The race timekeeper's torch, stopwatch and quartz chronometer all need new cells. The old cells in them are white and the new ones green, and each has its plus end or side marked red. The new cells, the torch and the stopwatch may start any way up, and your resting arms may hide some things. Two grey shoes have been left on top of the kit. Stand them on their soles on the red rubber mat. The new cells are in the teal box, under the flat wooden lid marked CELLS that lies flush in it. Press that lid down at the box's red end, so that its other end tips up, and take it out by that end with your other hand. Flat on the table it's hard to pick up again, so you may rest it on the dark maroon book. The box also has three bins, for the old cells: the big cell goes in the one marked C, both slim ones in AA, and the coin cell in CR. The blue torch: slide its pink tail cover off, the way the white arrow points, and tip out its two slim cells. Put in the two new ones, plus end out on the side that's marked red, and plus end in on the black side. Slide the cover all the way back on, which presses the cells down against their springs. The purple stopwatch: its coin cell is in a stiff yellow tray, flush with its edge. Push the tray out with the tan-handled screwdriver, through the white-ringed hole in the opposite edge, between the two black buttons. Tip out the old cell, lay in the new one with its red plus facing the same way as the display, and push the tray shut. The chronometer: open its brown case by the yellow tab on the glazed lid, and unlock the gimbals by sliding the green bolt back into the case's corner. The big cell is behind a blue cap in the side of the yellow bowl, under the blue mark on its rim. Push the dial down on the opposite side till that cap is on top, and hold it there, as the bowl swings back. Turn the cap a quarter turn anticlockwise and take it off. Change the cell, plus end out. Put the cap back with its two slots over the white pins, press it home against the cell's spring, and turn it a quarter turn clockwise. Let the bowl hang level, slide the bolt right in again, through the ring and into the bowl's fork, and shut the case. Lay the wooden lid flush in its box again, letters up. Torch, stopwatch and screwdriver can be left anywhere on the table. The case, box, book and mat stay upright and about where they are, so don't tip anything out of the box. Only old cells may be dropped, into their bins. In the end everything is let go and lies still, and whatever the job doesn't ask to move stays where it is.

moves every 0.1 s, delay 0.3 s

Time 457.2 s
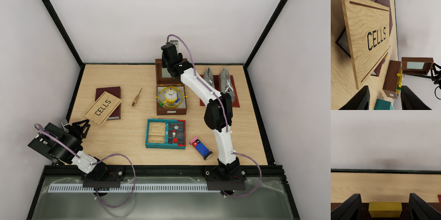C560 R509674438500548588600496502052 L400715357545530584512405528036

R500500499500500500495
R500500499500500500495
R500501499499500500494
R501500500500500500494
R501500500500500500494
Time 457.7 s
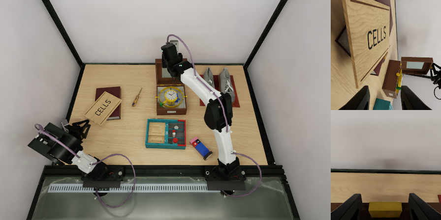C560 R509674438500548588600496502047 L400715357545530584512405528036

R500499500500500500494
R499499500500500500494
R500499500500500500494
R500499500500500501494
